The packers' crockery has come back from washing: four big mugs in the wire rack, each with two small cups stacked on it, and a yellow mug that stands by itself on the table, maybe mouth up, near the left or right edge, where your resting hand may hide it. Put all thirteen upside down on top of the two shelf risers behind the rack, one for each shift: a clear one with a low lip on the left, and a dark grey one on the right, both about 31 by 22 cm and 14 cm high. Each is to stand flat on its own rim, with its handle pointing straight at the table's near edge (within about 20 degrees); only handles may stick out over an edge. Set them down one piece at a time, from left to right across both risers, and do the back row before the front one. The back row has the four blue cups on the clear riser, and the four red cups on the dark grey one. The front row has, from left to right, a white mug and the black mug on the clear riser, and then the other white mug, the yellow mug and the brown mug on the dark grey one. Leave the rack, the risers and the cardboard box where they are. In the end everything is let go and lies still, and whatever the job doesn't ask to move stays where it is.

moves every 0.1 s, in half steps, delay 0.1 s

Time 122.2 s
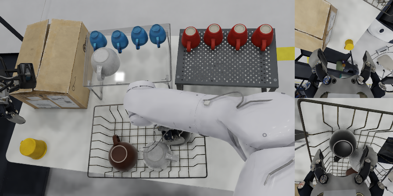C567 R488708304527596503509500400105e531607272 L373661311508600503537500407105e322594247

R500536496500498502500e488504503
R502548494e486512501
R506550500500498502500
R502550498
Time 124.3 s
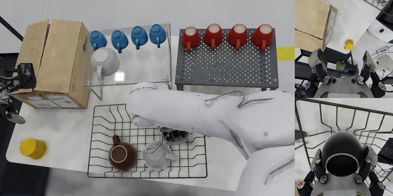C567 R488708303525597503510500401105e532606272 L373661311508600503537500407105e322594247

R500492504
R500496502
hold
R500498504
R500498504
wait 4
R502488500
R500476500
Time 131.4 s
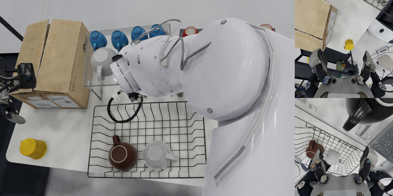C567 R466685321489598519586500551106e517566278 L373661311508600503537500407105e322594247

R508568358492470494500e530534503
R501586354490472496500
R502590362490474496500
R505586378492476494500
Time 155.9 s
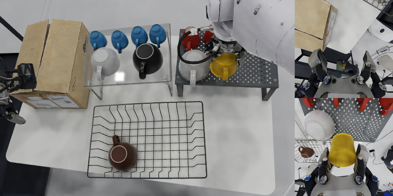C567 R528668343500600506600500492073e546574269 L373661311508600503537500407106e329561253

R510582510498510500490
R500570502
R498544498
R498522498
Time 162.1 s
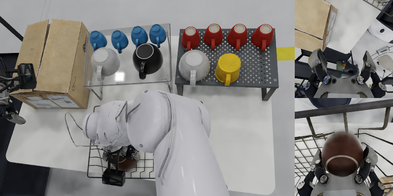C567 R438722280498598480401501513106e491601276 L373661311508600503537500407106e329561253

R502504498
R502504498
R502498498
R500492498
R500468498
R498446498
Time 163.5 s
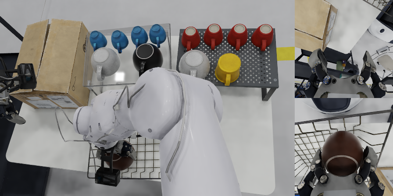C567 R438708280498598480401501514106e494589279 L373661311508600503537500407106e329561253

hold
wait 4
R504498504500504500490
R508496506500508500490
R531484519500528500490
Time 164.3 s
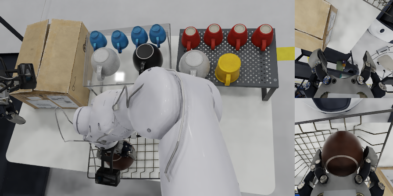C567 R439707280498598480401501516106e497587280 L373661311508600503537500407106e329561253

R549472528500546500490
R570464541500562500490e584460506
R578458545500570502490e590452500
R588456552502572498490
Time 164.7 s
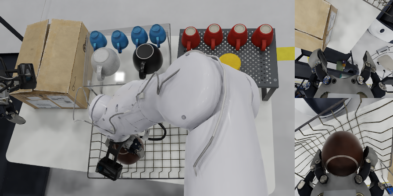C567 R450701287489598483416500555106e511582280 L373661311508600503537500407106e329561253

R588456550500574498490
R584456548500572500490
R586456550500572500490
R586456550500574500490
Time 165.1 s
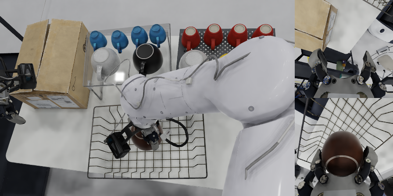C567 R467692296483598490456501590106e529575276 L373661311508600503537500407106e329561253

R586456550502574500490e590484458
R586456548502572500490e588490454
R580456544500574504490
R580456548500574502490
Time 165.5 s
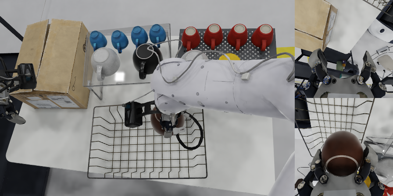C567 R484684306481598501509501600106e545571269 L373661311508600503537500407106e329561253

R582456548502572500490
R582454548502572500490
R582454548502574502490e552504456
R582454550502574502490e546510458
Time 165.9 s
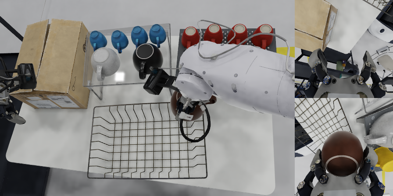C567 R501675316485598511559500581106e555569261 L373661311508600503537500407106e329561253

R582456548500574502490
R584458546500572502490
R584454550502572502490
R584454550502574500490
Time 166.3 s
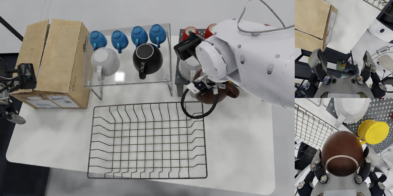C567 R518666325492598517592501539106e561570255 L373661311508600503537500407106e329561253

R582454550502572500490
R582454548502572500490e508514494
R584456548502574500490e504516500
R582468546502574502490
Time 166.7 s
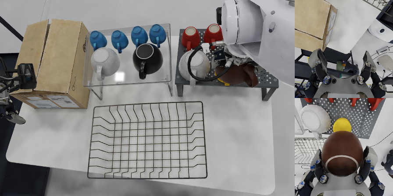C567 R535657335503598520599500485106e561570254 L373661311508600503537500407106e329561253

R582476546502572500490
R574506543502564500490
R568534539500558500490
R547574522498540500490
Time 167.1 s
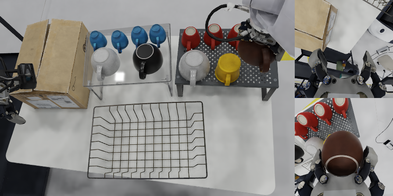C567 R551657343512598517580501441106e558575258 L373661311508600503537500407106e329561253

R527598513500522500490
R510616498498510500490
R504620496
R500604494
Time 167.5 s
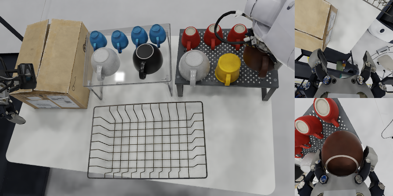C567 R554677346513598517575501433106e554585263 L373661311508600503537500407106e329561253

R500586494
R502552496
R502528496
R504510500500500500514
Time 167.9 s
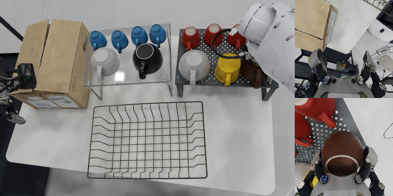C567 R554689345513598515575500433106e551592265 L373661311508600503537500407106e329561253

R504504500
hold
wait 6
R500490500
R500480500
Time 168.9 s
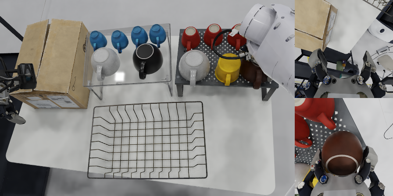C567 R554689345513598515574500433106e551591264 L373661311508600503537500407106e329561253

R500440500
R502406498
R495404488514490491500
R487420471521480485500
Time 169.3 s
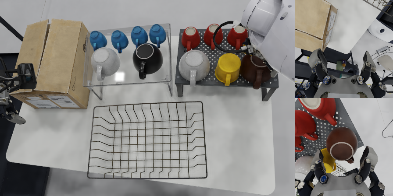C567 R554675344517597519576500435106e558586259 L373661311508600503537500407106e329561253

R469462435531466481500
R464488420543456474500
R455512396547454478500
R453518392549454480500
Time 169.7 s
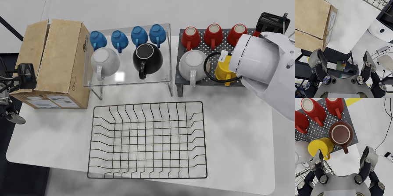C567 R548668331523581553591501460106e571584239 L373661311508600503537500407106e329561253

R455530384547454484500
R455536384548454490500
R465550391542460494500
R474560403534466496500
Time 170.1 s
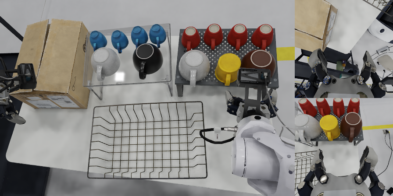C567 R538672312505551586600501493106e578588220 L373661311508600503537500407106e329561253

R487548435520480499500
R496536462506492500500
R493512488
R496506494
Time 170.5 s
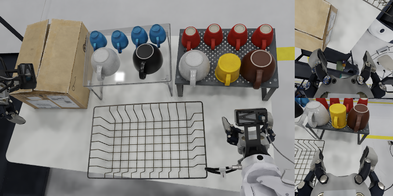C567 R536679304497543590600500503106e578590218 L373661311508600503537500407106e329561253

R498500500
hold
hold
hold
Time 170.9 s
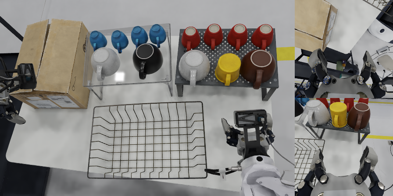C567 R536679304497543590600501503106e578590218 L373661311508600503537500407106e329561253

hold
hold
hold
hold
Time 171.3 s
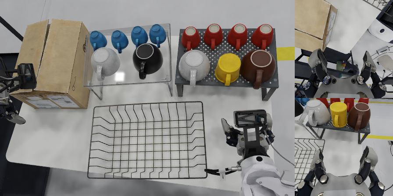C567 R536679303497543590600501503106e578590218 L373661311508600503537500407106e329561253

hold
hold
hold
hold
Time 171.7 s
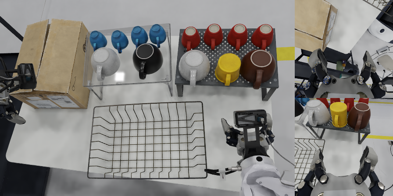C567 R536679303497543590600501503106e578590218 L373661311508600503537500407106e329561253

done
